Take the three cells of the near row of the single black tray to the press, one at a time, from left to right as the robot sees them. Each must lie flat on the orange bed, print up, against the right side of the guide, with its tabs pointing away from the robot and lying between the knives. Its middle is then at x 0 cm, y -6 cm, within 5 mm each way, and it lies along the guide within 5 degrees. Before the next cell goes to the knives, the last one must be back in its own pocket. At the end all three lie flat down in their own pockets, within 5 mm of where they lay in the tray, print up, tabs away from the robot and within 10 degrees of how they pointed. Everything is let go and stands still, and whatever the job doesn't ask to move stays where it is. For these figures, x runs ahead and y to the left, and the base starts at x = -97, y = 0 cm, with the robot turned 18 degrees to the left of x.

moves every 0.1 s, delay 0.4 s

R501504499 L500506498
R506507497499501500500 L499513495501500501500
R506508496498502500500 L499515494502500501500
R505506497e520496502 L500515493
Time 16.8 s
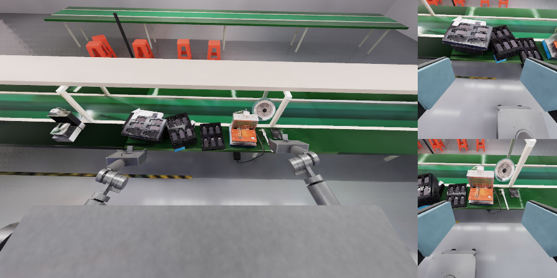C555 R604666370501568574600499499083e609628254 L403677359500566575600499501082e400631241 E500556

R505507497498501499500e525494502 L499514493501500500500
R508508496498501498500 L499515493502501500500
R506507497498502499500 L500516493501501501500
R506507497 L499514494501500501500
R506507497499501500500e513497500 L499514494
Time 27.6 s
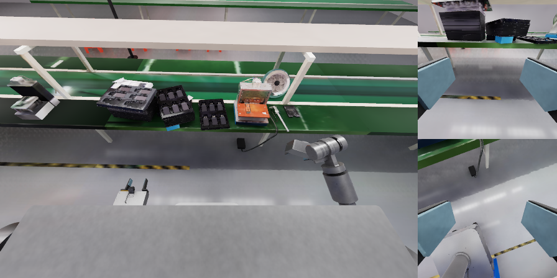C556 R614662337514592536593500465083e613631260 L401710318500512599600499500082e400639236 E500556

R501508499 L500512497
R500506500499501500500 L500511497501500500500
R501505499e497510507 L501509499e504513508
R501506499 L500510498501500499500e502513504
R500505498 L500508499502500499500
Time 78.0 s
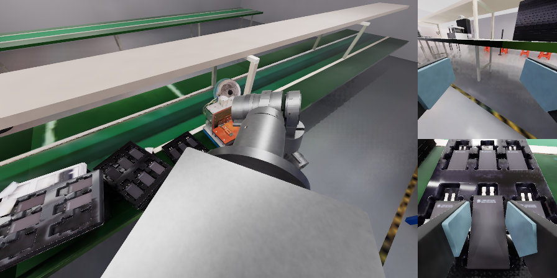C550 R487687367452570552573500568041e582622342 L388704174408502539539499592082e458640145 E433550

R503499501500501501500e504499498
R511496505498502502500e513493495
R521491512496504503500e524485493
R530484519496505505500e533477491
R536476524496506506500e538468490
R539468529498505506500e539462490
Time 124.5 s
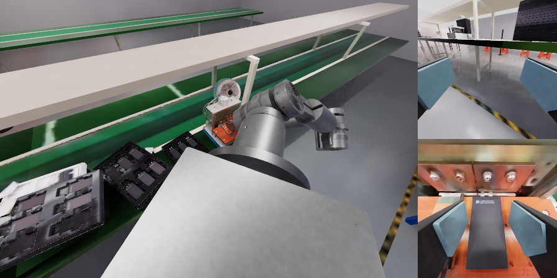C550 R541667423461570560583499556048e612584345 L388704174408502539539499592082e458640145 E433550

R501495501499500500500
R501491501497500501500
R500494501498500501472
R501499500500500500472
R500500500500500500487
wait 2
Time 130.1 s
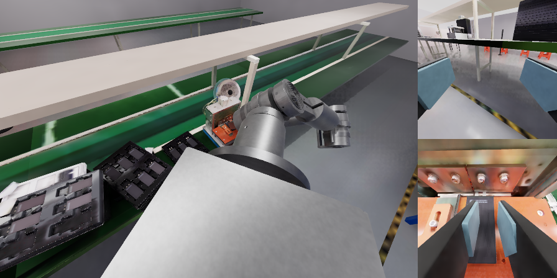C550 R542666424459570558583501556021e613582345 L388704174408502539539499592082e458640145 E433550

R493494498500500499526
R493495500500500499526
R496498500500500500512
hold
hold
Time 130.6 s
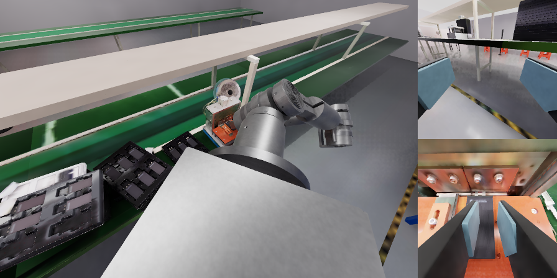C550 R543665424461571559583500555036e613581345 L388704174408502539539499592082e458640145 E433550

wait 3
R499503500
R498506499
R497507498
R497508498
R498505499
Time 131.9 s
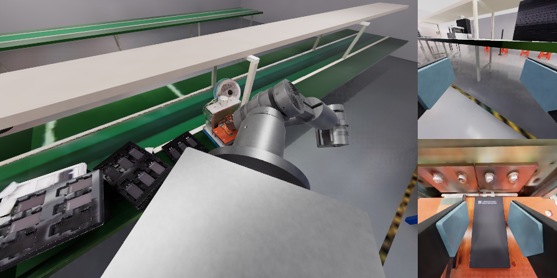C550 R540667423460571558583501556047e612583347 L388704174408502539539499592082e458640145 E433550

R500500500500500500495
R500500500500500500495
R500501500500500500495
R503500495500500500505
R506498491
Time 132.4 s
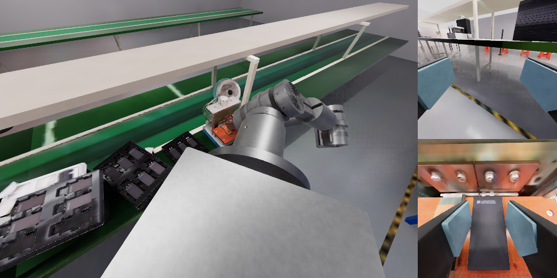C550 R540667423461571558583501555041e612583346 L388704174408502539539499592082e458640145 E433550

R505499493
R505499494
R505498493
R505499493
R503500496
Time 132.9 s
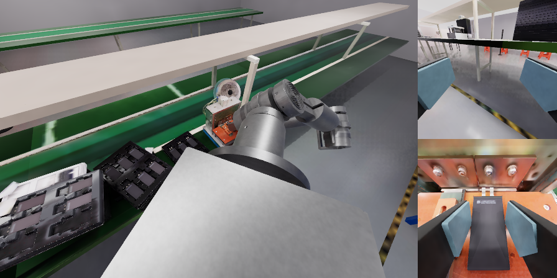C550 R542667421461571558583500555041e613583344 L388704174408502539539499592082e458640145 E433550

R502495498
R502490499
R502489499
R502489498
R502489498
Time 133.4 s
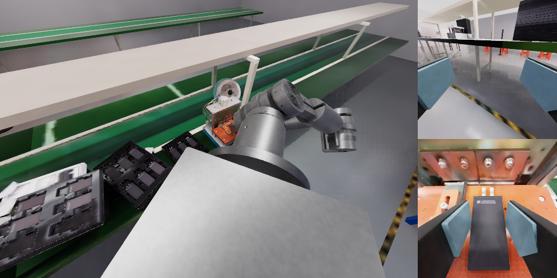C550 R544665418461571558583501555041e614581341 L388704174408502539539499592082e458640145 E433550

R502489499
R501494500
hold
hold
hold
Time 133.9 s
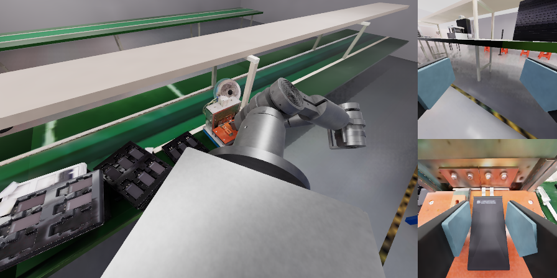C550 R545659417461571558583500556041e616576340 L388704174408502539539499592082e458640145 E433550

R488498489499498503500e500504495
R459492464498494512500e501512483
R431480439497490520500e500520472
R422465430496489524500e499522467
R432458438496491523500e497520469
R459469461498495515500e497513480
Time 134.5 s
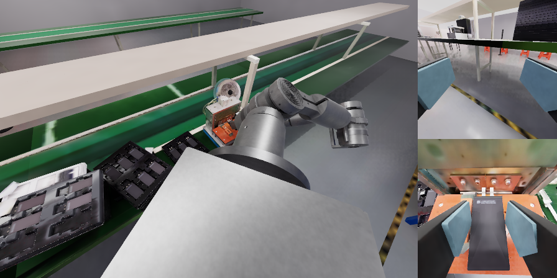C550 R536657410453568556580508559041e616577337 L388704174408502539539499592082e458640145 E433550

R485487486499498506500e499505492
R498498498
hold
hold
hold
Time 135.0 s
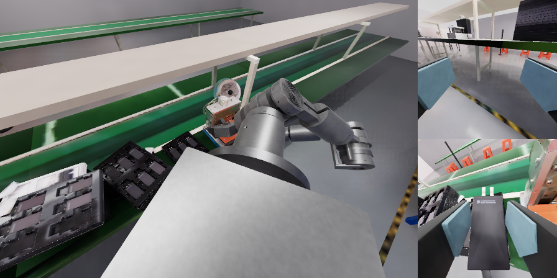C550 R508642384426551543564534569041e616585326 L388704174408502539539499592082e458640145 E433550

R498505500500501499500e498505501
R494518497498502498500e494512507
R488533492496502496500e490521516
R484545489496501493500e484528523
R480551487497500492500e478531528
R481553486499500489500e474532531
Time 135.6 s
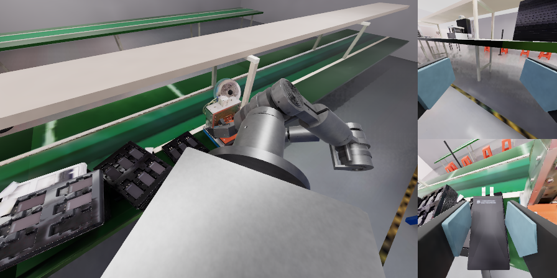C550 R507644384427553544566535566041e613589328 L388704174408502539539499592082e458640145 E433550

R485550488502499487500e471529532
R489543492504498487500e470524531
R494535498507498487500e471520528
R497525503509498489500e474515524
R498516506507498492500e480510518
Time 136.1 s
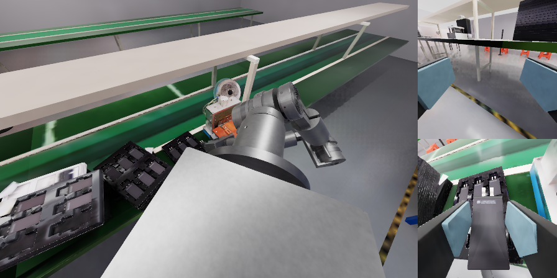C550 R499672377440567544573523564041e603602340 L388704174408502539539499592082e458640145 E433550

R499509505504499495500e488505510
R500503502e495502504
hold
hold
hold
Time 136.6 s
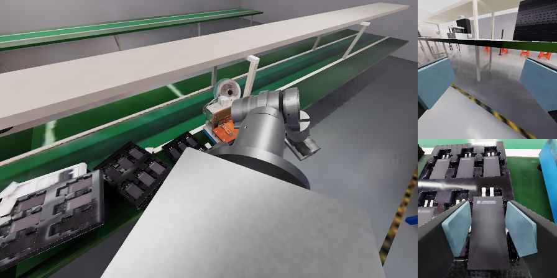C550 R498685378452572551574502567041e591610352 L388704174408502539539499592082e458640145 E433550

hold
R501502500
R501503501
R502503501
R502503501
R502503501
R501502501
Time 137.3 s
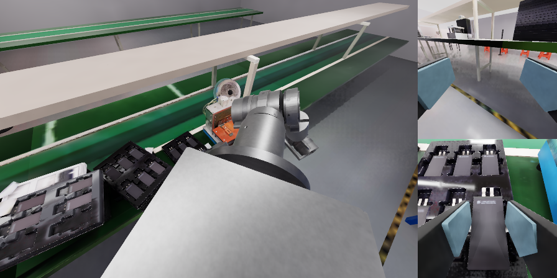C550 R498686378453572551574501567041e590610352 L388704174408502539539499592082e458640145 E433550

R501502500501500500500
R501502500
R501502500
R501502501
R502503501
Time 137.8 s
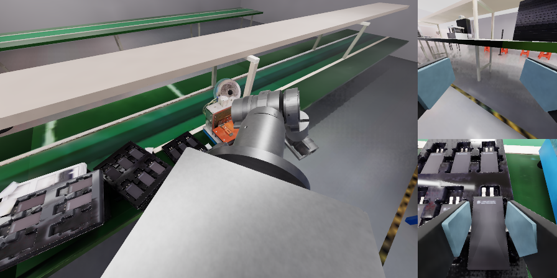C550 R499687379452571551574500568041e591610352 L388704174408502539539499592082e458640145 E433550

R502503500
R501502501
R501502501
R502502501500501501500
hold
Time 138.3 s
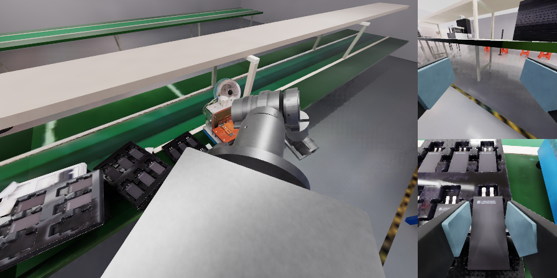C550 R499688379453571552574500568041e591610352 L388704174408502539539499592082e458640145 E433550

hold
hold
hold
hold
R499504499
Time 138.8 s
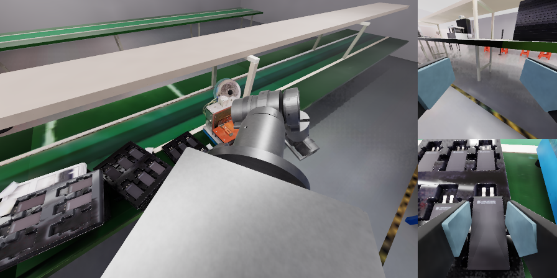C550 R500689380452571552574501567041e591610352 L388704174408502539539499592082e458640145 E433550

R498507498
R499507499500499501500
R499507499
R501505500
R500503500
R500502500
R500502500
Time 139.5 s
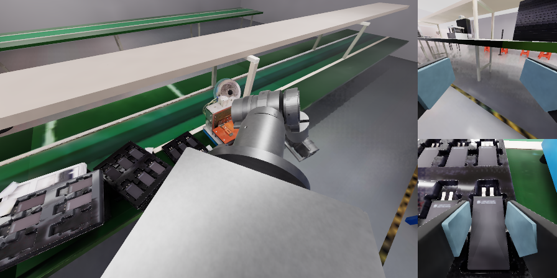C550 R500691379451571551574501568041e591611351 L388704174408502539539499592082e458640145 E433550

R500501500500500500514
R500500500500500500505
hold
hold
hold
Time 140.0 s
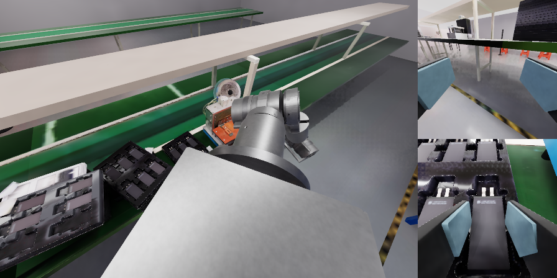C550 R500693379452571551574501568049e590612350 L388704174408502539539499592082e458640145 E433550

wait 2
R501499501
R502498502500501499500
R501495501
R499491500
R500491499
R500491499501500499500
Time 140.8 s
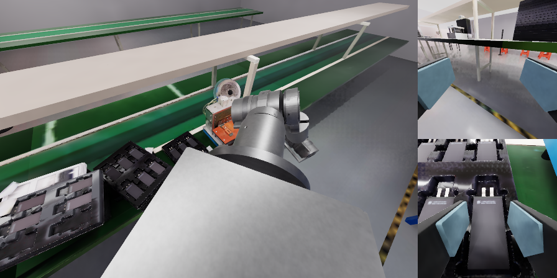C550 R500692379452571552574501567047e590611351 L388704174408502539539499592082e458640145 E433550

R500490499501500499523
R499490497500500500523
R499490497500500500510
R498490497
R498489497
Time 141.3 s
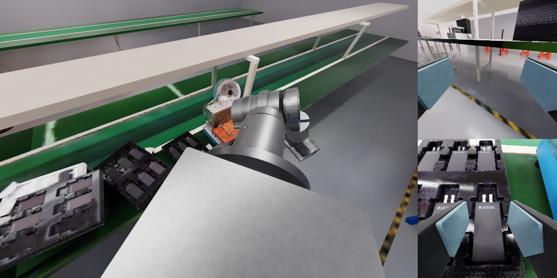C550 R500687379453571553574500567061e591611351 L388704174408502539539499592082e458640145 E433550

R498489497
R498490498
R499490498
R500494498
hold
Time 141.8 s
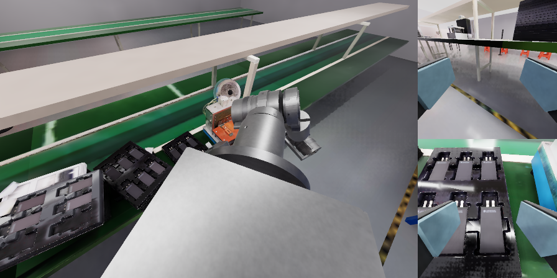C550 R499681377453571553574500567070e592610352 L388704174408502539539499592082e458640145 E433550

hold
hold
hold
hold
hold
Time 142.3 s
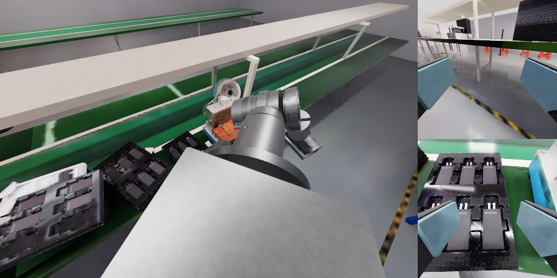C550 R498678377453571553574500567070e592609352 L388704174408502539539499592082e458640145 E433550

hold
hold
hold
hold
hold
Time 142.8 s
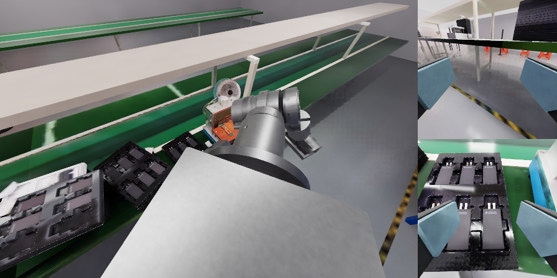C550 R498678377453571553574500567070e592609352 L388704174408502539539499592082e458640145 E433550

hold
hold
